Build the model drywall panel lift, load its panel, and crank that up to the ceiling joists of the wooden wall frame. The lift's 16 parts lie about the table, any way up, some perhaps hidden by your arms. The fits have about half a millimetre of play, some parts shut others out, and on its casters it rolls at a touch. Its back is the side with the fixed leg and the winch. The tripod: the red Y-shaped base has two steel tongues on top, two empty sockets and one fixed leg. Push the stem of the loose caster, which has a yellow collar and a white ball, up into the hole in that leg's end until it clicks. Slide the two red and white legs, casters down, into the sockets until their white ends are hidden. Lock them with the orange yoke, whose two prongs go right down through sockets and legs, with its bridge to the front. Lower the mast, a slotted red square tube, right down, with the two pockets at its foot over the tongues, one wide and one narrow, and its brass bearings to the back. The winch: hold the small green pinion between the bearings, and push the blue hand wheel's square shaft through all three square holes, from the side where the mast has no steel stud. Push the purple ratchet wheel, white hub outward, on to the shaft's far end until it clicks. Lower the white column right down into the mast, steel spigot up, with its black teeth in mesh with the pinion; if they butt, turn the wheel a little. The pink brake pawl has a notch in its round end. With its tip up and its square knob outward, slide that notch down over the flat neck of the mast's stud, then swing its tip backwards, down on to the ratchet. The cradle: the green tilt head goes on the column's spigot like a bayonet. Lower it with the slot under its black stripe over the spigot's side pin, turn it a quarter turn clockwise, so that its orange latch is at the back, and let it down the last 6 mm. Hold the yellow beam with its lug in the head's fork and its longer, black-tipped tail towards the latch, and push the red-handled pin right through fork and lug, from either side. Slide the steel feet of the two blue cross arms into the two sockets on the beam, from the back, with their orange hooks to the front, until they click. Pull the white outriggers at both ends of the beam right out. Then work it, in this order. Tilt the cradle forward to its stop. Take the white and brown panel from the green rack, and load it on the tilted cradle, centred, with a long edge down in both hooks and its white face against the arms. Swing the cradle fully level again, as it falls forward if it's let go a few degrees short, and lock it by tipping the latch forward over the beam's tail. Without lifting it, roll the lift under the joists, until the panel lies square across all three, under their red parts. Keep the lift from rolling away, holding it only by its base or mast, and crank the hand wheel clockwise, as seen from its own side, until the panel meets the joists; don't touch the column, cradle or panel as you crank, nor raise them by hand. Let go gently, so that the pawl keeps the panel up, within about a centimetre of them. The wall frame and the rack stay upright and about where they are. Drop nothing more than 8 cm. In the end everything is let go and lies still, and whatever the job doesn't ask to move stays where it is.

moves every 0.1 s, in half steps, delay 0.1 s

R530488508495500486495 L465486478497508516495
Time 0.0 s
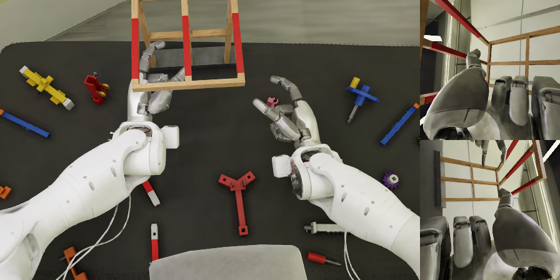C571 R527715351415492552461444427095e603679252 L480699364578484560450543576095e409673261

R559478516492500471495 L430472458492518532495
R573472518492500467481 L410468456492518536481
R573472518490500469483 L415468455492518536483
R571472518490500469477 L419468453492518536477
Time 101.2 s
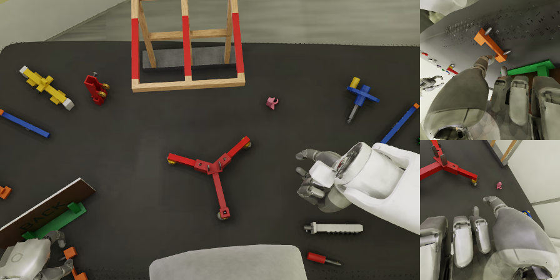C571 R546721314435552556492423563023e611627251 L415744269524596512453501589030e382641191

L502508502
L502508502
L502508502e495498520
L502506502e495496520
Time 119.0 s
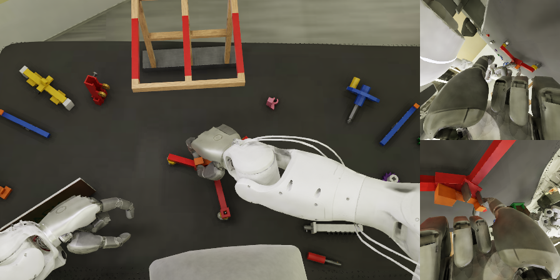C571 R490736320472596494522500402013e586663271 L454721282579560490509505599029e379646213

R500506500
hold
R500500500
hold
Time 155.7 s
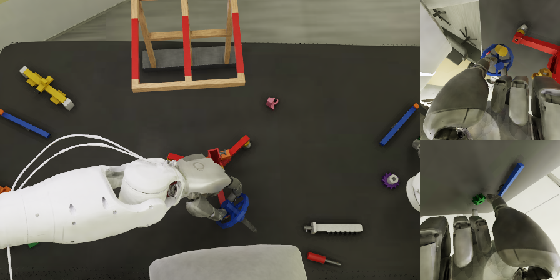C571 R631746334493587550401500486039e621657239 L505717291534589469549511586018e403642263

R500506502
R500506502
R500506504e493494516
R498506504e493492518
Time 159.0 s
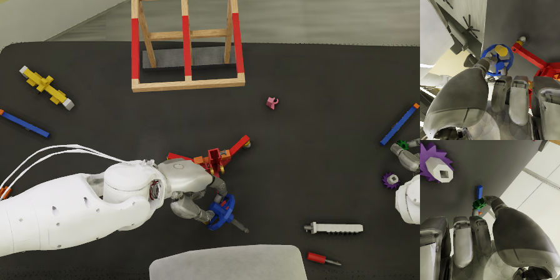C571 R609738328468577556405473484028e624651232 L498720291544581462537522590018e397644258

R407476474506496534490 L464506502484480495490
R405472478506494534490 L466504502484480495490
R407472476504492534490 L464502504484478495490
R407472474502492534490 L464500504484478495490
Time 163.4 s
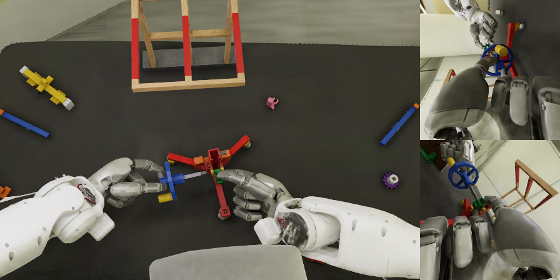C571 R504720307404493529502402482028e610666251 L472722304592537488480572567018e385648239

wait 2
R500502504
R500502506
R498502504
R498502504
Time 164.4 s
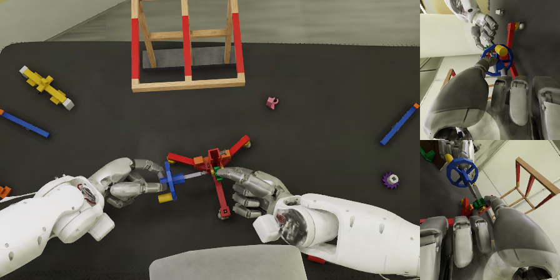C571 R503721309404493529502402482028e610667252 L472722304592537488480572567018e385648239

R498502504
R500502504
R500504506
R498502504
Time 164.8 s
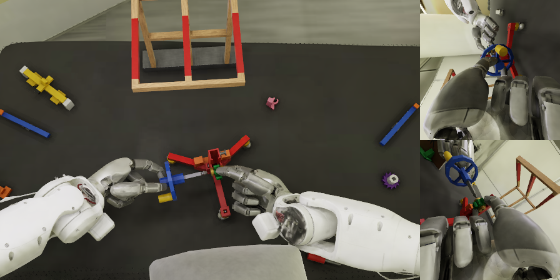C571 R503722310404493529502402482028e609667252 L472722304592537488480572567018e385648239

R498502504
R500502506
R500502504
hold
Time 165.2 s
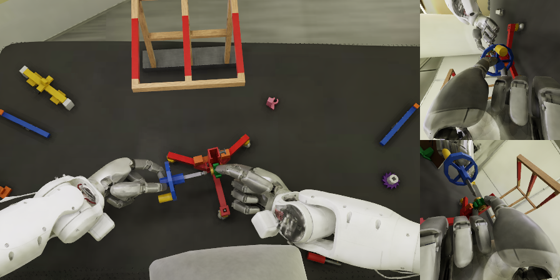C571 R503722311404493529502402482028e608667253 L472722304592537488480572567018e385648239

hold
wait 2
R500502502
R498502504
hold
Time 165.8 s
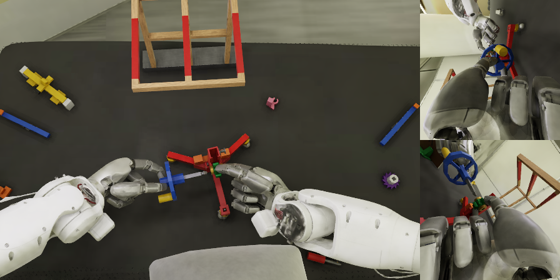C571 R503723312404493529502402482028e608667253 L472722304592537488480572567018e385648239

hold
hold
hold
R500502502
R500502504
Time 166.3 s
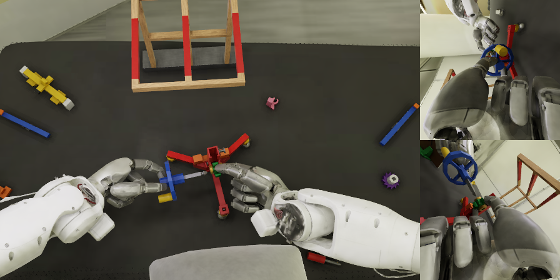C571 R503723312404493529502402482028e608667253 L472722304592537488480572567018e385648239

hold
hold
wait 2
R500498504500500502490
R498496506500498504490
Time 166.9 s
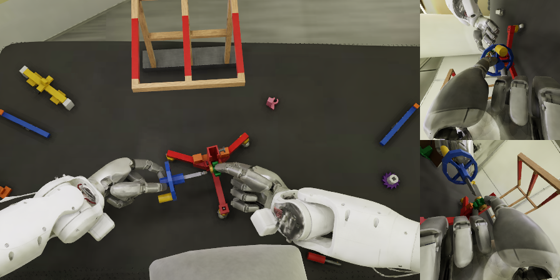C571 R503723312404493529502402482028e608667253 L472722304592537488480572567018e385648239

R498496504
hold
hold
hold
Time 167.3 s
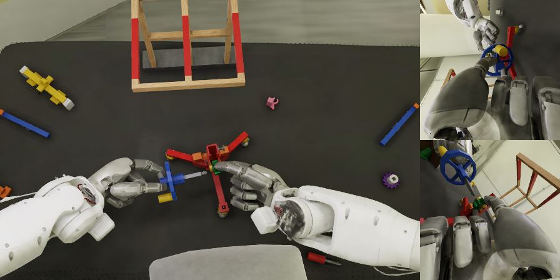C571 R502722313404491528504402482028e607668254 L472722304592537488480572567018e385648239

L502500502
L504500506
L506502506
L504502504500500498490
L504500504
L506500504
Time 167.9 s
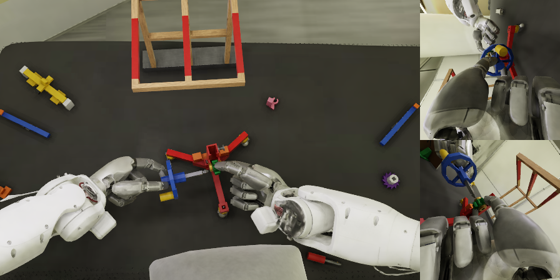C571 R502722313404491528504402482028e607668254 L473723305592536488480572567018e386649240

L506500504
L506500504
L508500502
L506498502
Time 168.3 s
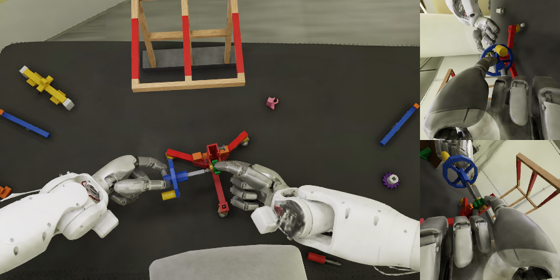C571 R502722313404491528504402482028e607668254 L474723306592536488480572567018e386649241

L500500500
hold
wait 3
L498498500
L496500500
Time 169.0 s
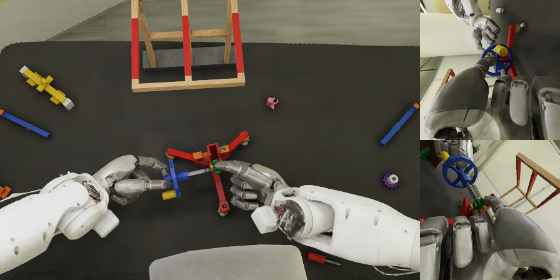C571 R502722313404491528504402482028e607667254 L474723306593536488480572567018e386649241

L494500500
L492500498
L494500500
hold
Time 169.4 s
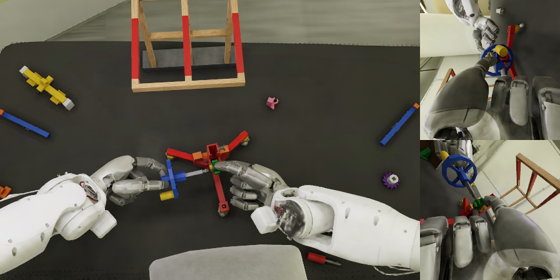C571 R502722313404491528504402482028e607668254 L473723306593536488481572567018e386649240

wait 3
R500502502
R500502504500500498490
hold
R500500504
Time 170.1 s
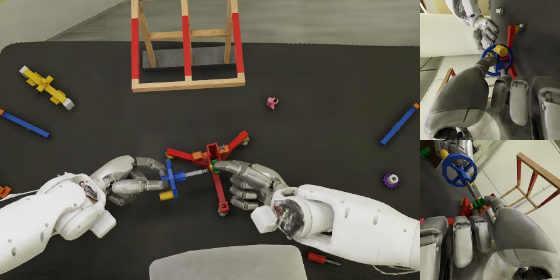C571 R502723313404492528503402482028e607667254 L473723306593536488481572567018e386649240

R500500504
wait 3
L500500502
L502500506
L504500506500498500490
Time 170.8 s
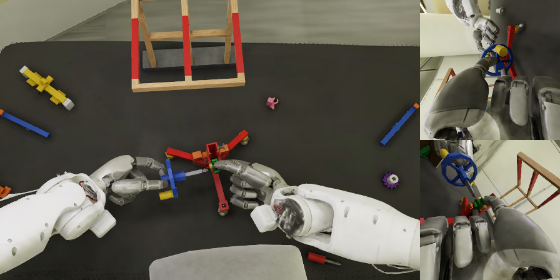C571 R502723314404492528503402482028e607667254 L472723306593536488480572567018e386649240

L504500504
L506500502
L504500502
L504500502
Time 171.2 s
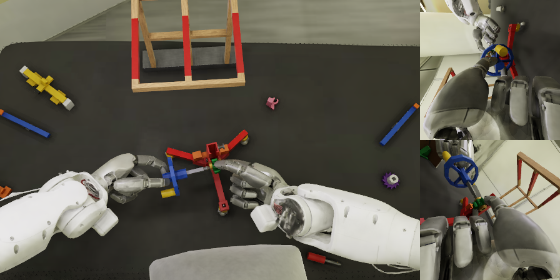C571 R502723314404492528503402482028e607667254 L473723307593536489480572567018e386649241

L506500502
L506500500
L500500500
hold
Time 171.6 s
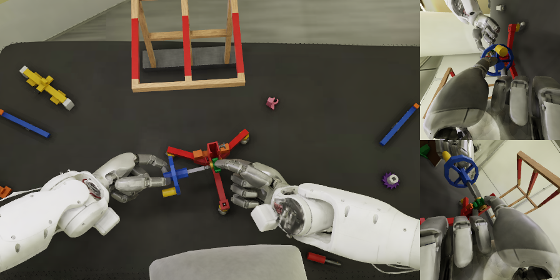C571 R503723314404492528503402482027e607667254 L474723307593536489479572567018e387649242

hold
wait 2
L498500500
L496500498
L494500498
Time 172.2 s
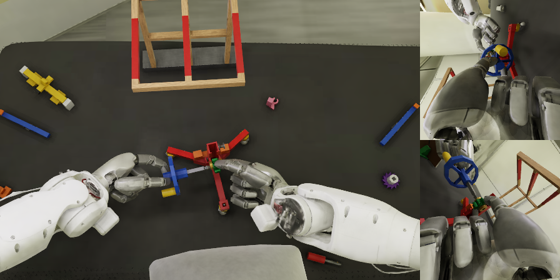C571 R502723314404492528503402482027e607667254 L473723307593536489480572567018e387649242

L492500498
L494500500
hold
hold
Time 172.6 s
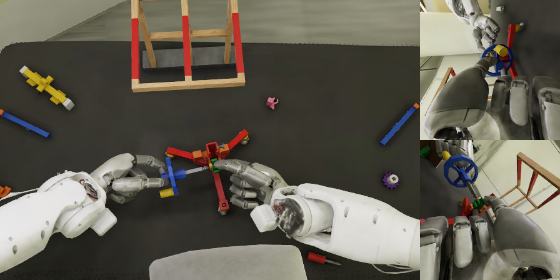C571 R502722314404492528503402482027e607667254 L473723307593536489480572567018e386649241

hold
hold
R502500504498502498490
R502500506
R500500506
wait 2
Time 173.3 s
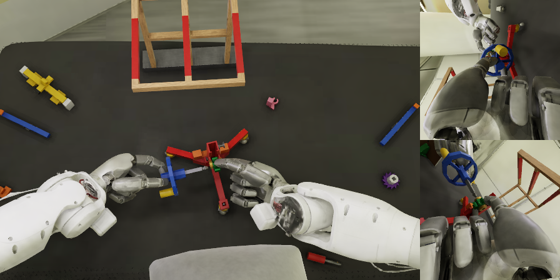C571 R502723315404493529502402483027e607667254 L472723307593536489480572567018e386649241

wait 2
L500502502
L502504506
L502502506
L504502504
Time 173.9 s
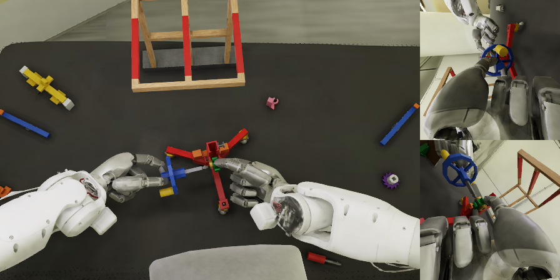C571 R502723315404493529502402483027e607667254 L472723308593536489480572567018e387649242

L506502504502498498490
L506500504
L508500502
L506500502
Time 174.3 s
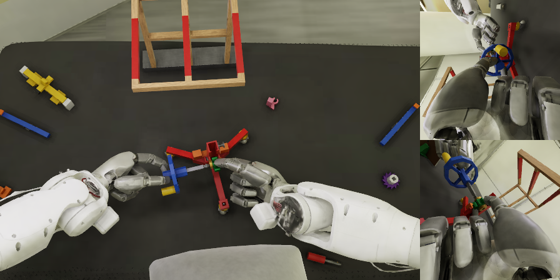C571 R502723315404493529502402483027e607667254 L474723308593536490480571567018e387649242

L506500502
L506500502
L504500502
hold
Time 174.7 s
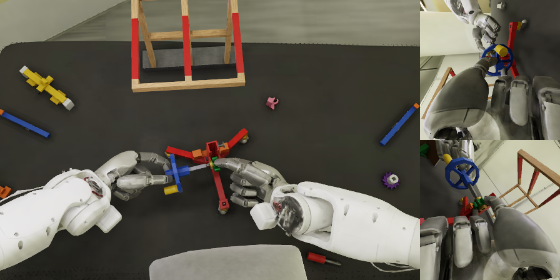C571 R502723315404493529502402483027e607667254 L475723309593536490480571568018e387649243

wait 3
L504502500
L506502500
L508500500
L508500502
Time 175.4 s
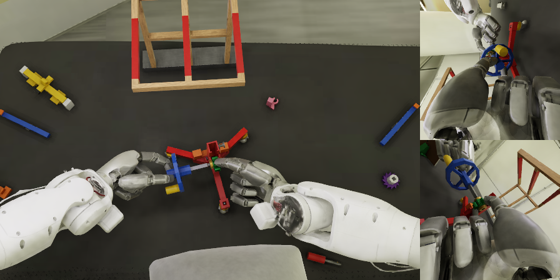C571 R502723315404493529502402483027e607667254 L475723309593536490480571567017e388650244

L508500502
L500500500
L500500500
hold
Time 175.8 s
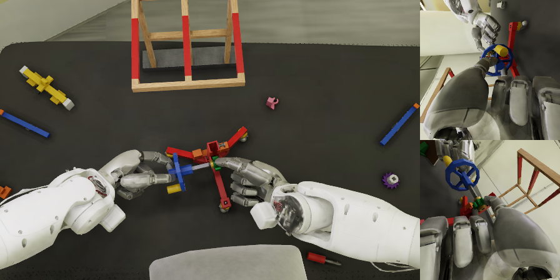C571 R503723315405493529502402483027e607667254 L476723309593536490480571567017e388650245

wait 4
L500500498500500496490
hold
hold
hold
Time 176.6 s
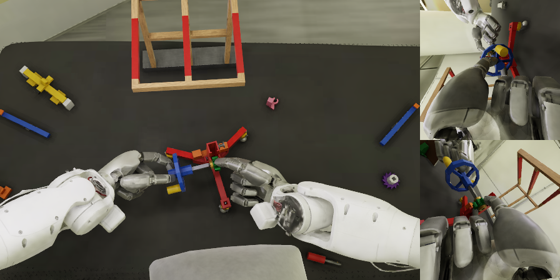C571 R502723315404493529502402483027e607667254 L476724309593535490480571567017e388650245

hold
L504498500
L508498502
L508500502
L500500500
R496498498 L500500500
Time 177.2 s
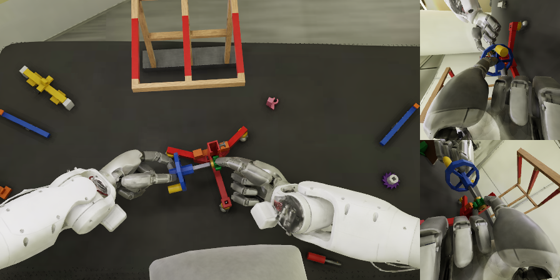C571 R503723316405493529502402482027e607667254 L477724310593535491480572567017e389650245

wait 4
L502500500
L500502500502500496490
hold
hold
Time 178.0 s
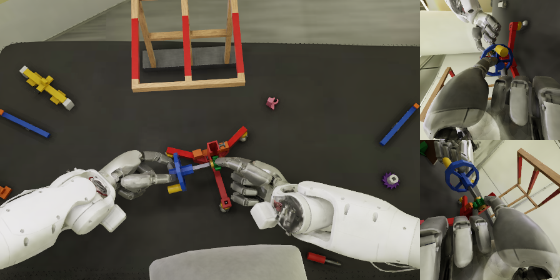C571 R503723315405493529501402482027e607667254 L477724310594533491481571568017e389650245

hold
hold
L498500500
L496500498
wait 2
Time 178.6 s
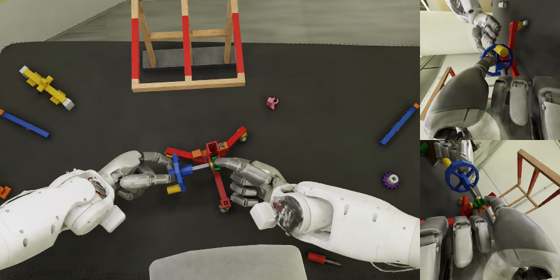C571 R502723315404493529502402483027e607667255 L476724309594533491482571568017e388651245

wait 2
R500500500500498500490
R500500502502496500490
R500500502502494502490
R500500502502494502490
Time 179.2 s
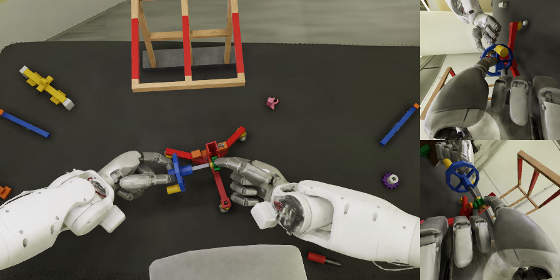C571 R502723315404493527503402482027e607667255 L476724309594533491482571568017e388650245

hold
hold
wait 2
L502500502
L506500502
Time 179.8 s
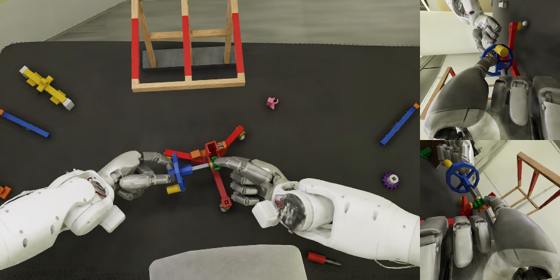C571 R502723315404492525504402482027e607667255 L476724310594533491482571568017e388651245

L508500502
L500500500
L500500500
hold
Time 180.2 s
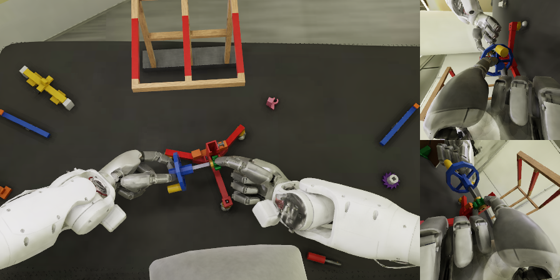C571 R503723316404492525503402482027e607667255 L477724310594533491481571568017e389651245

L500500500
L498498498
hold
hold
hold
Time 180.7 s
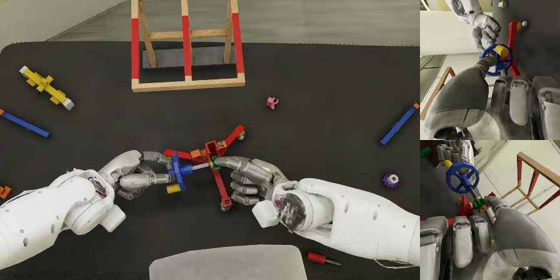C571 R502722316404492525504402482027e607667255 L476724310594533491481571568017e389651245

L500500500
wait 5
L504500500
L506500502
L508500502
L510500503
L500500500
L500500500
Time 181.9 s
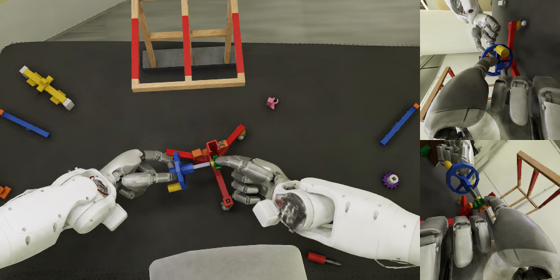C571 R503723316404492526503402481027e607667255 L477725311594533491481571568016e389651246

hold
L500498500
L498498498
hold
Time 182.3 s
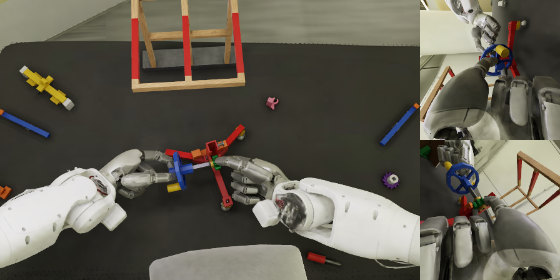C571 R503722316404492525503402482027e607667255 L477725310594533491481571568016e389651246

hold
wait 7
L502498496500496504490
L502496494498492506490
L502494492498490506490
